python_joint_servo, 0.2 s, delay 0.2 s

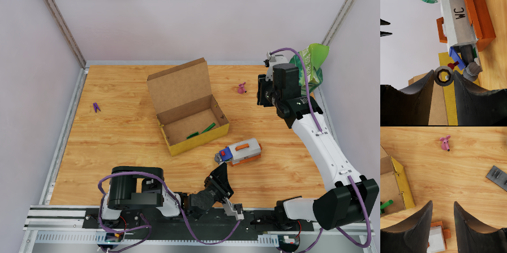R joints 14 76 74 -33 7 5, 376 -227 250, 81 9 -58, 10 -99 0, 32. L joints -87 114 36 67 -41 87, 162 -96 96, 70 -70 -15, -5 16 -99, 26. Camera -162 10 956, 50 2 -87, 1 -100 -1
right.servo_j([0.242, 1.323, 1.291, -0.579, 0.115, 0.089])
right.gripper.move(0.032)
left.servo_j([-1.520, 1.986, 0.622, 1.165, -0.720, 1.523])
left.gripper.move(0.026)

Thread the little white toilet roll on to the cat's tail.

left.servo_j([-1.504, 1.990, 0.609, 1.164, -0.698, 1.498])
left.gripper.move(0.000)
